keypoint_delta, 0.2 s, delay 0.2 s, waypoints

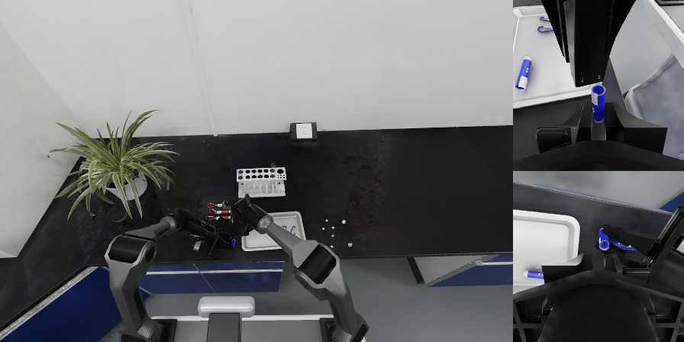R -101 813 362, -22 97 7, -96 -20 -22, 14. L -129 876 351, 74 65 -16, -17 -5 -98, 12. Camera 921, -2 77 63, 100 3 0

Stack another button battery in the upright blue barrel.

R545510532515500511505500521 L500500501502501510498500487
